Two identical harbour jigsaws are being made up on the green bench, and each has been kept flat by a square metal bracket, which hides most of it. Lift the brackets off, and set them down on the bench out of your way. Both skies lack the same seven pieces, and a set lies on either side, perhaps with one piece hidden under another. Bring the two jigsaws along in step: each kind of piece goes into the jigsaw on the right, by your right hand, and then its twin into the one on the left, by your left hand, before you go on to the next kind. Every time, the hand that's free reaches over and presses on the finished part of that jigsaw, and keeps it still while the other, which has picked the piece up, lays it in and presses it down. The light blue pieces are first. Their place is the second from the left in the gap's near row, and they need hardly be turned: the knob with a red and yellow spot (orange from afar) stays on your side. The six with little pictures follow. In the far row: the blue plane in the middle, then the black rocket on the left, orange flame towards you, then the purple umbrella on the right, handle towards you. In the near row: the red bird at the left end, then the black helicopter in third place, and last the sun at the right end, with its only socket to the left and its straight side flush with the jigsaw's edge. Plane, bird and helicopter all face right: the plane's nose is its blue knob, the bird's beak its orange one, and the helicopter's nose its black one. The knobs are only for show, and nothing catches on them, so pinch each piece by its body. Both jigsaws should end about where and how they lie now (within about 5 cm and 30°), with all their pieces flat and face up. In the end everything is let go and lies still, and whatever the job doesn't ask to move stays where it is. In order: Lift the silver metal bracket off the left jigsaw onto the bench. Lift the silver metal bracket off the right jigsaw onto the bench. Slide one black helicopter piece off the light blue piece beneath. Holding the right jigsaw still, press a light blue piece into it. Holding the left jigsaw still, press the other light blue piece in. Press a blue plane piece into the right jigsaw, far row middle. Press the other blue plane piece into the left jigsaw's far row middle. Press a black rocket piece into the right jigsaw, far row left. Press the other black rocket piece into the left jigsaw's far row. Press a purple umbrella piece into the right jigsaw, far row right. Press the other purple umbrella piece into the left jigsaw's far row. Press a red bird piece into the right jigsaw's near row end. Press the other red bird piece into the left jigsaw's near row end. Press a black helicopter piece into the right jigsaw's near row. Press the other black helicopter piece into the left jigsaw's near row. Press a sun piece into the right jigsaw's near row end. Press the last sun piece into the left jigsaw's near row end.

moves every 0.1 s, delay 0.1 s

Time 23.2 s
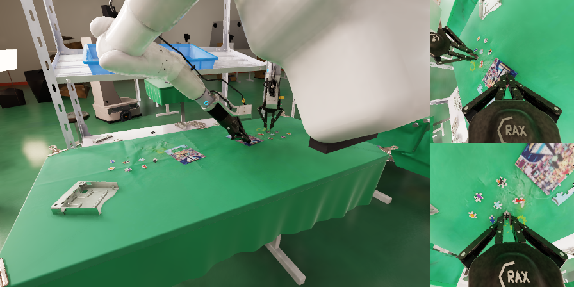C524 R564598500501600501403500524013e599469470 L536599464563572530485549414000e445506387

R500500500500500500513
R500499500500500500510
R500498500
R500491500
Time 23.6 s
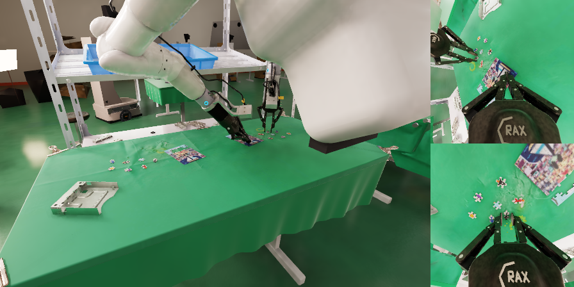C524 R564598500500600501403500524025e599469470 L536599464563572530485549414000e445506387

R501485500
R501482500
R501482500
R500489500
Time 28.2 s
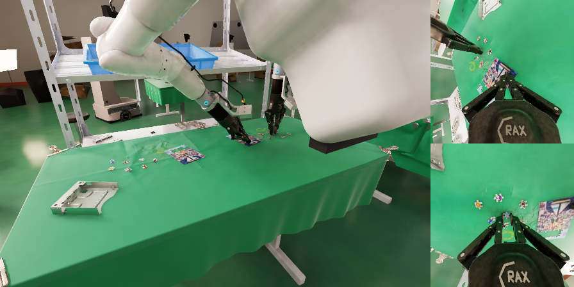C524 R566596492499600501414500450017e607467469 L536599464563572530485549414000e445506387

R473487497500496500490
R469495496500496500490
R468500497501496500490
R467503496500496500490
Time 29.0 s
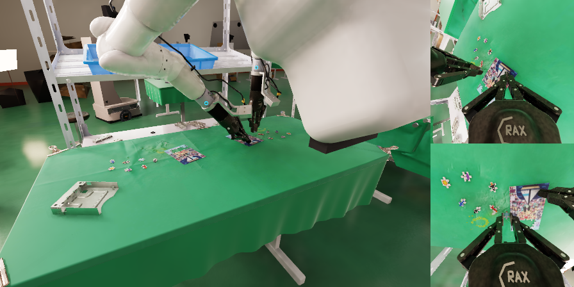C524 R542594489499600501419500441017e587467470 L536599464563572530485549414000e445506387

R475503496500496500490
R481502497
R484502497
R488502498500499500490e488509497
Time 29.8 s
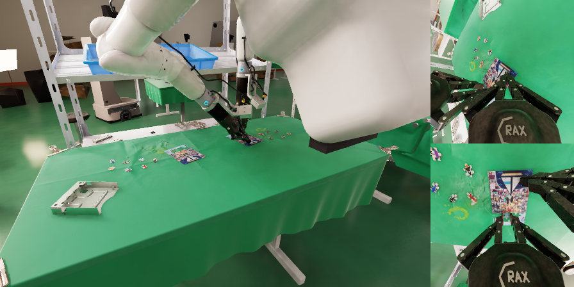C524 R528595487499600501423500437017e574471468 L536599464563572530485549414000e445506387

R495502499
R496502499
R498502499
hold
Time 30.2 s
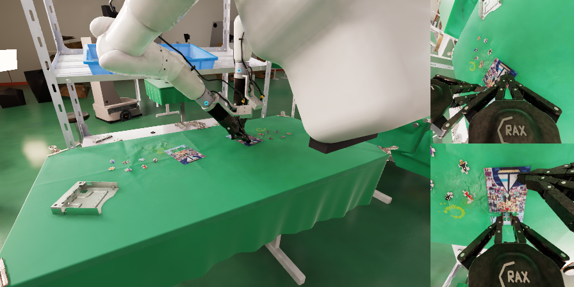C524 R526596486500600501423500437017e571472468 L536599464563572530485549414000e445506387

hold
R500500501
hold
hold
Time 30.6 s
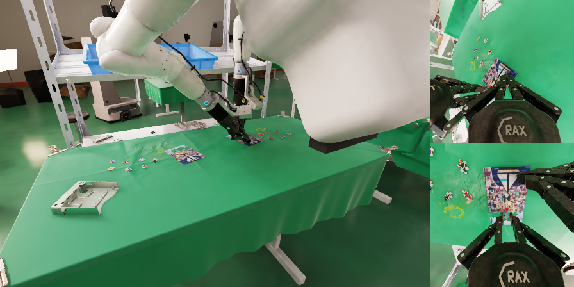C524 R526596486500600501423500437017e571472468 L536599464563572530485549414000e445506387

hold
hold
hold
hold
R500501500
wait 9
R500501500500499500514
R500500500500499500506
R500501500
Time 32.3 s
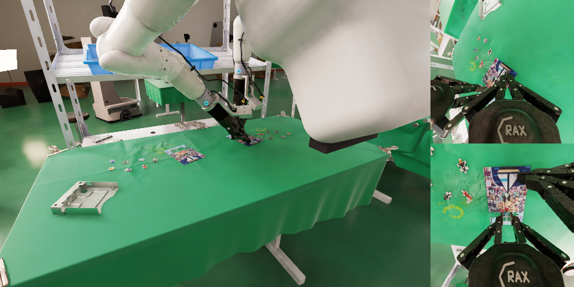C524 R526597486500600501423500436022e571472468 L536599464563572530485549414000e445506387

hold
R500501500500500500476
R501501500500500500476
R501502501500500500487
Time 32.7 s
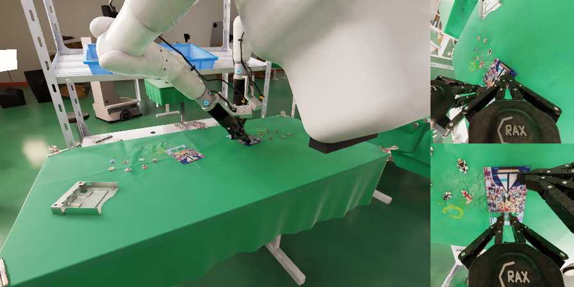C524 R526597486500600501423500436007e571473468 L536599464563572530485549414000e445506387

R501503501
R501503501 L500501500
R500503500
hold
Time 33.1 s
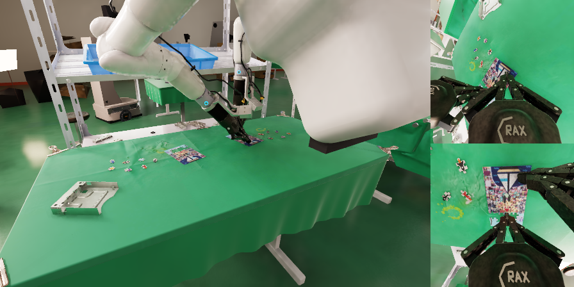C524 R526598486500600501423500436000e571473468 L536599464563572530484549414000e445506387

hold
R501501500e503506500
R501500499e503506500
hold
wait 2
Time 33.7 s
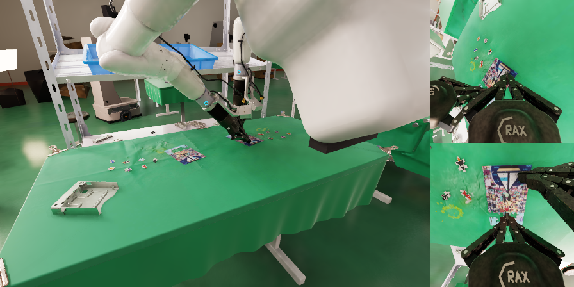C524 R526598487499600501423500436000e571474468 L536599464563571530485549414000e445506387

hold
R501493499 L500493500
R501485500 L500485500
R494482496499503502500 L487478498500501502500
R488484490498505504500 L474475497501501504500
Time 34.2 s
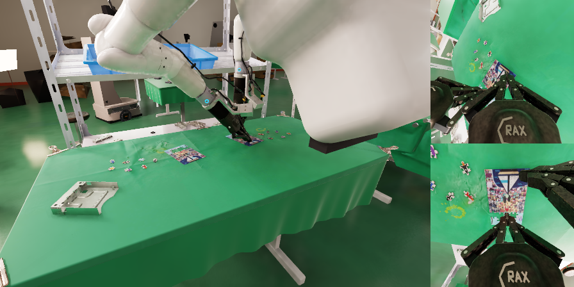C524 R526595486500600501423500437000e572473468 L536597462563572528484548414000e444504387

R488488488498505504500 L470478497501500504500
R489489489498505504500 L469479496500501505500
R487489488498506505500 L468479494500501505500
R488490490498505504500 L473479497501501504500
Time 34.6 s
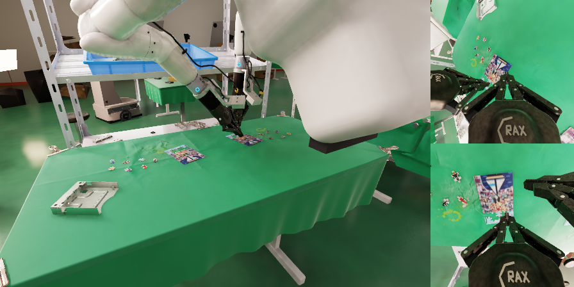C524 R522590481494600498418494443000e575470469 L526589459559576526479546414000e438495385

R487493488498506505500 L471486495500501505530
R485494485497509506500 L468490494499501506530
R484497484496509507500 L466495492499502507524
R484500484495509507500e514511501 L465499492500502508507
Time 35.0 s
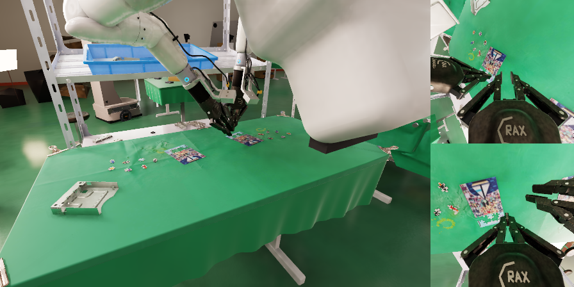C524 R517588475487599495413486453000e579470470 L514586455553581524473543414026e434488383

R485501484494510506500e514513501 L465501492499502508500
R485501485495510506500 L464502492499502508500
R484501485495510507500 L465501492499502507500e496494495
R485502484494509507500 L465501491499503508500e496495495
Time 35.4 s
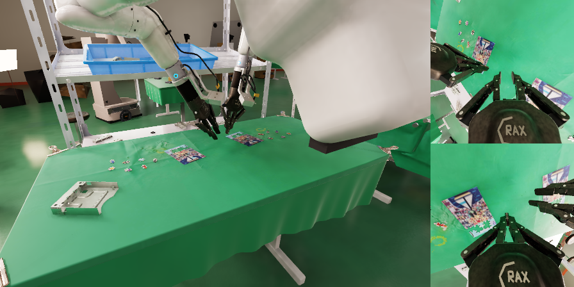C524 R511588468477597489409475468000e584474470 L500587450545587520465537414029e432483382

R486502485494510506500 L466501493499503508500
R485501484494510506500 L467501493499503507500
R484501484494509506500 L465501493499502507500
R485502485493509506500 L464502491499502508500
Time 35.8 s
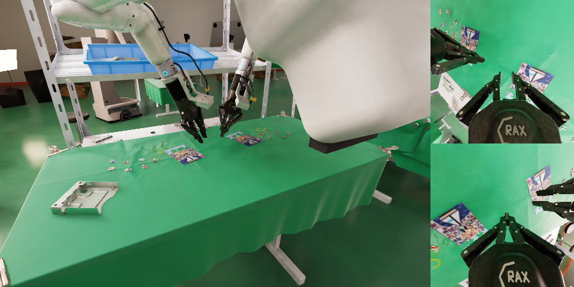C524 R506589461467593485408465484000e590478470 L486589445536592515458531415029e431481381

R485502485493509505500 L465502492499503508500
R486501484492510505500 L466502492499503507500
R484500483492509506500 L466502492498503507500
R485502484492509505500 L465502492498503507500
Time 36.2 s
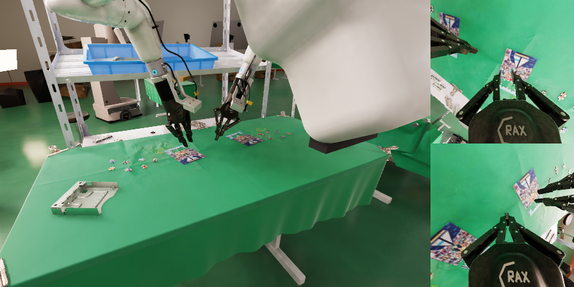C524 R500590455458589480410457500000e594483469 L472591440526596511451523416029e430478380

R485502484492509505500 L466501493499503507500
R484501484491508505500 L467502492499503508500
R486501484491508505500 L465502491498503508500
R485501485491509505500 L466502492498503507500
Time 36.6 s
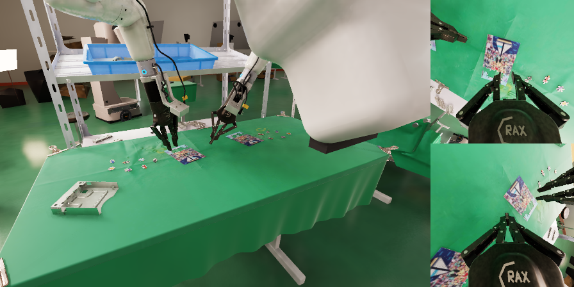C524 R494592448450583475414452516000e597489467 L458593435516598506445514418029e429476379

R485501484491509505500 L466502493498502507500
R485501484491508504500 L468502492498503507500
R490500491495505503500 L481500497499502504500
R491501493496504502500 L484500498499502503500
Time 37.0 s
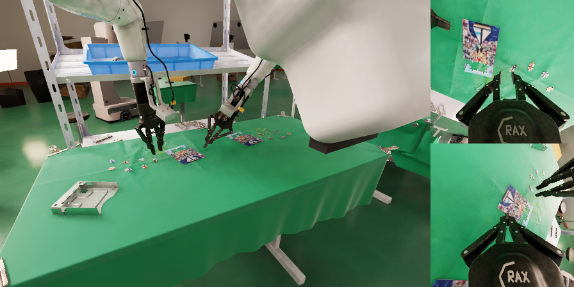C524 R489593441442576472419450532000e600495464 L445595431507600502441506420029e429475379

R490501492496504502500 L482501498499502504500
R490502490496504502500 L481501497499501504500
R492501494497502502500 L488500500
R494501495 L490500501500501502500
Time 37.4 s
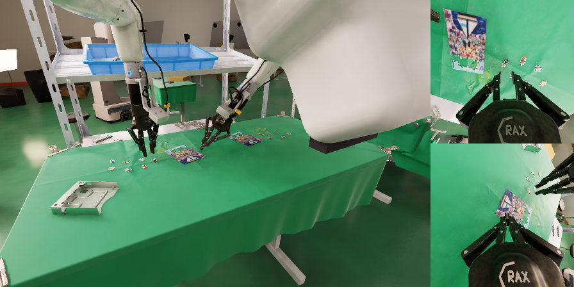C524 R486594438439573471422450538000e600498463 L438596428502600499439501421029e430475380

R495501497499502501500 L491501500
R495501496e500507496 L493502500
R497502497499501501500 L493502500
R496501498 L493502501501501501500
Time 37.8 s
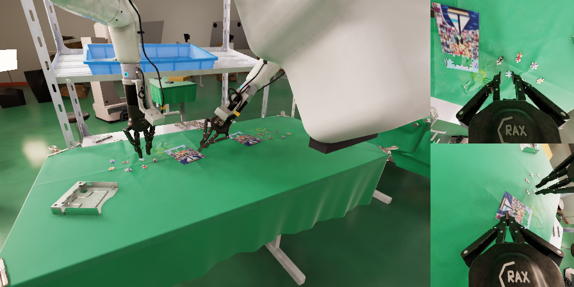C524 R485594436437572471423450541000e600501462 L434596427500600499438499421029e429475379

R496501498 L494501502
R496501497499501500500 L495501502
R497501498 L496501502500500500500
R498501499 L498500503
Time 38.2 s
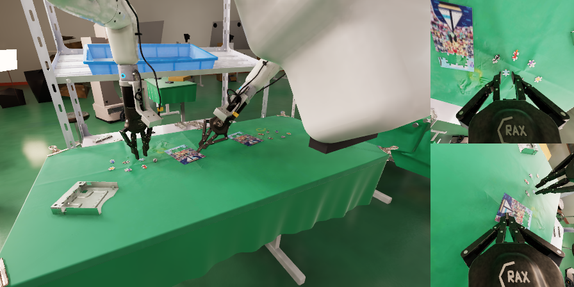C524 R484595435437572470424451542000e600502461 L432597426499600498438498422029e429476379

R498500501 L502499503
R499500502 L503499503
R499500502 L503499503
L502499503
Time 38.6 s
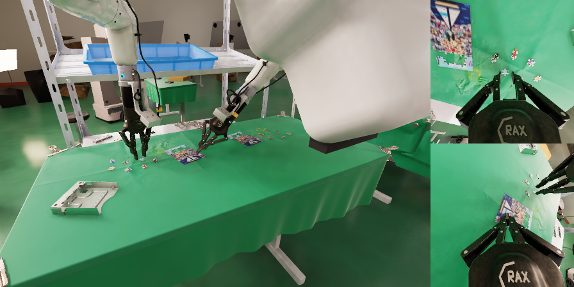C524 R484595435437572470424451542000e600502461 L431598426499600498437498422029e429476379

L502499503
L501499503
L501499502
L500499502
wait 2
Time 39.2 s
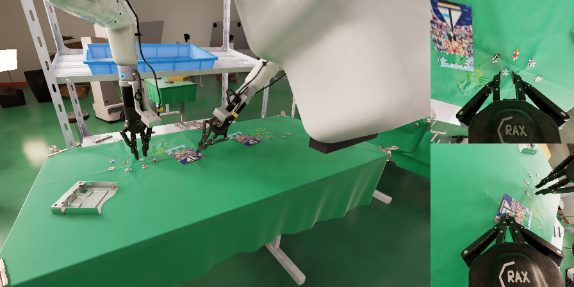C524 R483595435437572470424451542000e600502461 L432597427499600498437498422029e429476379

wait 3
L501503500
L501506499
L501507498
L500506497
L499505498
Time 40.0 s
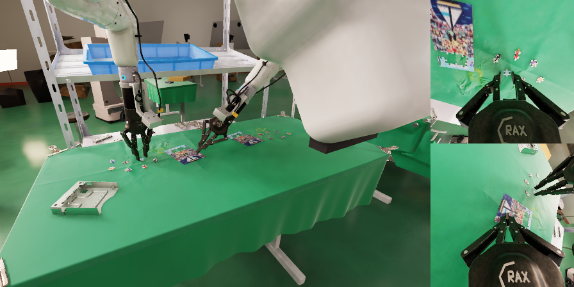C524 R483595435437572470424451542000e600502461 L432599427500600499437499422029e429477379

L499504498500499501492
L499503498500500501492
L499502497499501500488
L498501497499500500492
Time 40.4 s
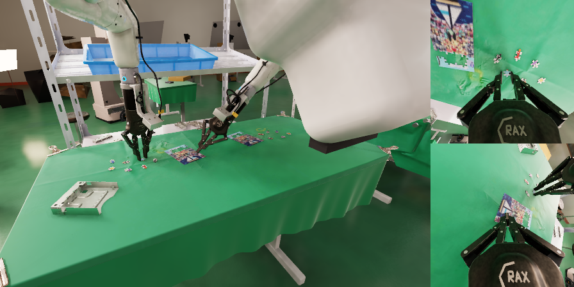C524 R483595435437572470424451542000e600502461 L432599428499600500438499422022e429477379

L500501497499500500495
L501501497
L500501498
L500501498
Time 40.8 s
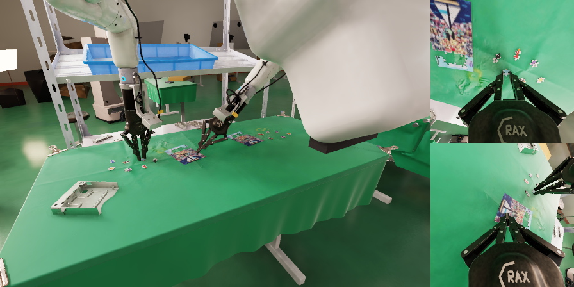C524 R483595435437572470424451542000e599502461 L432600427499600499438499422018e429477379

L500501498
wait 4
R500502500 L505492502500500500493
R500504500 L510483506500501500493
R500505499 L518483516501503500493
R500505499 L524487523502505500490
R500504499 L530494525501506500490
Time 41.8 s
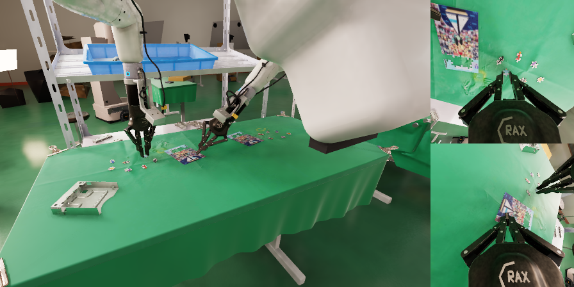C524 R483596435437572470424450542000e599503461 L436596429499600498436497423017e431475382

R500503499 L530498526501506500504
R500502499 L531500526501507500500
L531502524501507500500
L529501523501506500490
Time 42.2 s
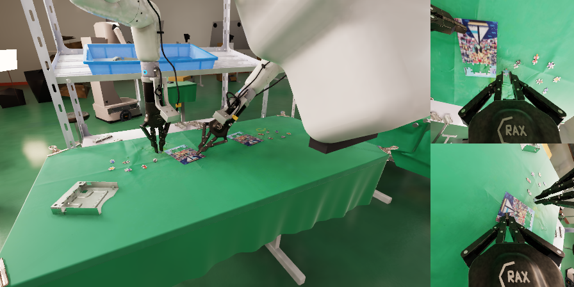C524 R483597435437572470424450542000e599504460 L447596436499600498430497429017e437475391

L525501520501505500490
L520500518502504500504
L516501515501503499500
L513501513
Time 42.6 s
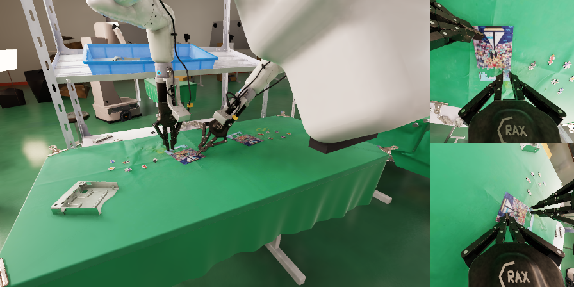C524 R483597435437572470424450542000e599504460 L456597442498600498425497434017e442476397

L512500511501501500490
L512499509
L509499509501501500504
L507500509
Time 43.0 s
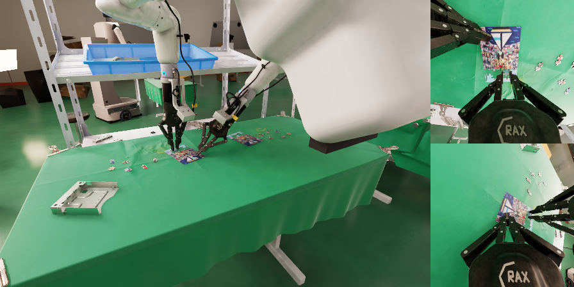C524 R483597435437571470424450542000e599504460 L460598445498600498424497435017e445477400

L505499507501500499490
L504499506
L505500507501500500504
L505500507
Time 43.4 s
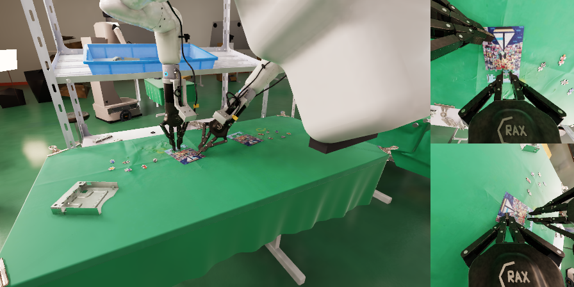C524 R483597435437571470424450542000e599504460 L461598446498600498424497435017e446477401

L504500506502500500490
L500499505
L500499504501500499504
L499498504
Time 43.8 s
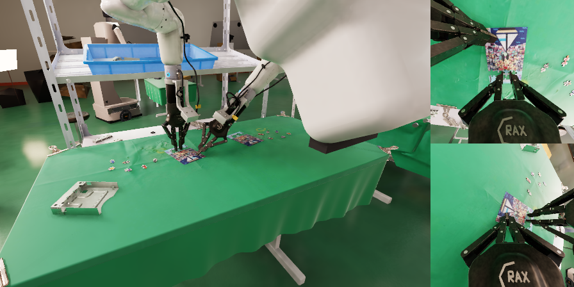C524 R483597435437571470424450542000e599504460 L462599446498600498424498436017e447478402

L501498504501499500490
L502498504
L500499504501501500504
L500499502
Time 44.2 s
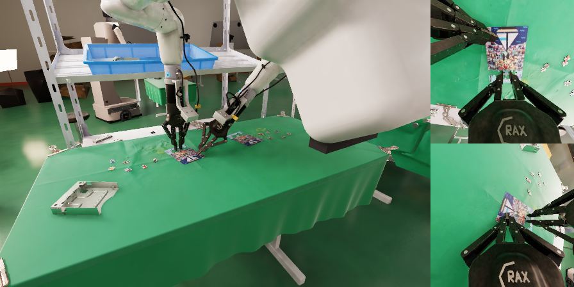C524 R483597435437571470424450542000e599504460 L462599447499600499424498435017e447478402

L500499501500500500490
hold
L500500500500500500504
hold
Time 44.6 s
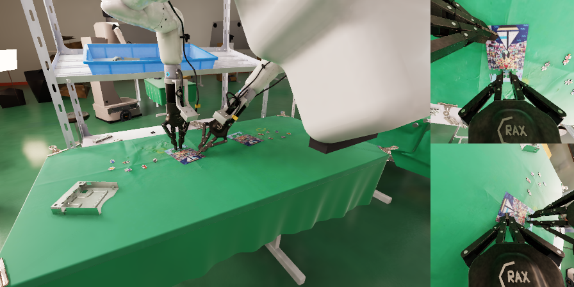C524 R483597435437571470424450542000e599504460 L462598447499600499424498435017e447477402

L500500500500500500490
hold
L500500500500500500504
hold
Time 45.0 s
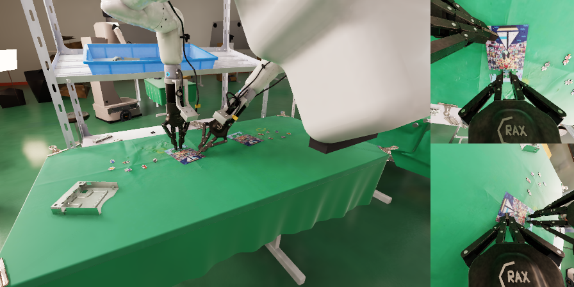C524 R483597435437571470424450542000e599504460 L462598447499600499424498435017e447477402

L501501500500500500490
hold
L501500500500500500504
hold
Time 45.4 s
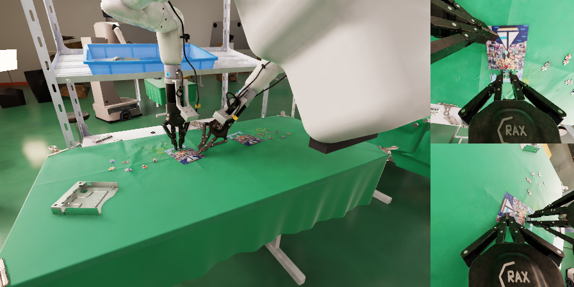C524 R483597435437571470424450542000e599504460 L462598447499600499424498435017e447477402

L501500500500500500490
hold
L500500500500500500504
hold
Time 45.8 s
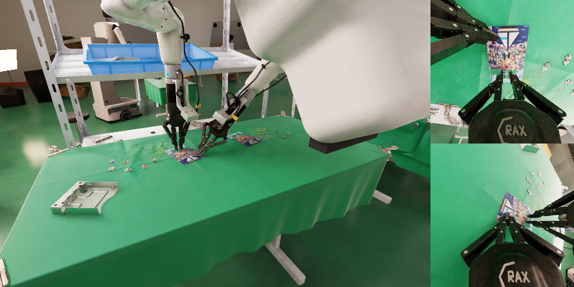C524 R483597435437571470424450542000e599504460 L463598447499600499424498435017e447477402

L500500500500500500490
L500501500
L499501500500500500504
hold
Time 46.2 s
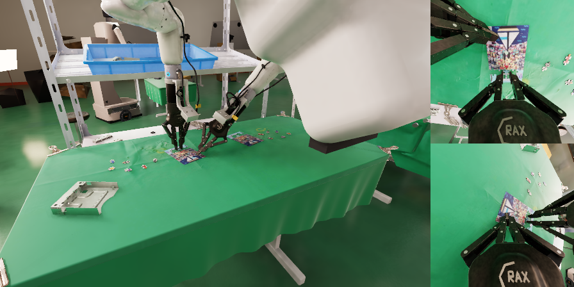C524 R483597435437571470424450542000e599504460 L463598447499600499424498435017e447477402

L500500501500500500490
hold
L500500500500500500504
hold
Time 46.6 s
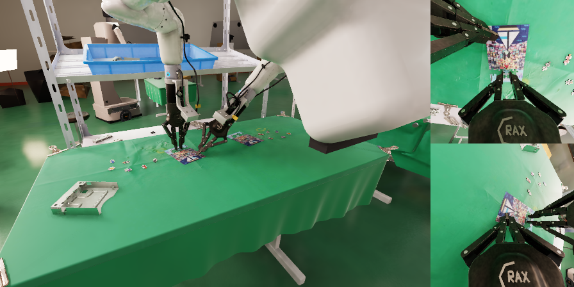C524 R483597435437571470424450542000e599504460 L462598447499600499424498435017e447478402

L500500500500500500490
hold
L500500500500500500504
L500500500500500500514
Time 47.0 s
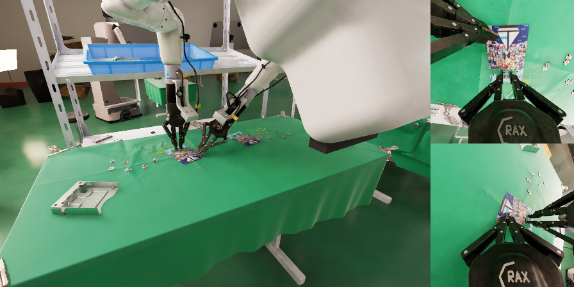C524 R483597435437571470424450542000e599504460 L462599447499600499424498435017e447478402

L500500500500500500506
L500501500
hold
L500501499500500500476
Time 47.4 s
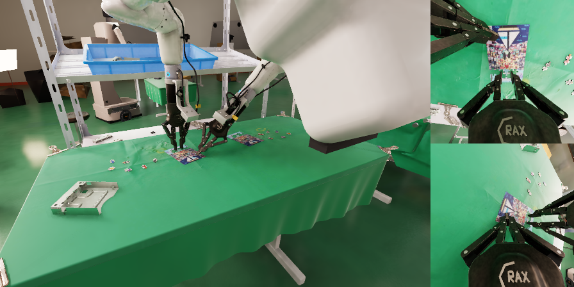C524 R483597435437571470424450542000e599504460 L463599447499600499424498435023e447478402

L501501498500500500477
L501501498500500500487
L501501497
L500502498
